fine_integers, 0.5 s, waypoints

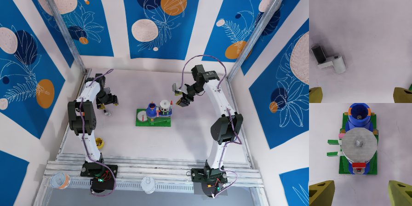R 363 -116 233, -1 63 -77, 100 5 3, 55. L 385 308 92, 3 -18 -98, 25 -95 18, 73. Camera -165 18 991, 55 0 -84, 4 -100 3
36325,-11577,23330,-17747,-18771,-6617,5498,38506,30833,9153,29350,3736,165,7270

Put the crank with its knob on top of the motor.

36324,-11577,23330,-17770,-18754,-6612,5528,38106,33552,7705,29875,6304,-1969,7352
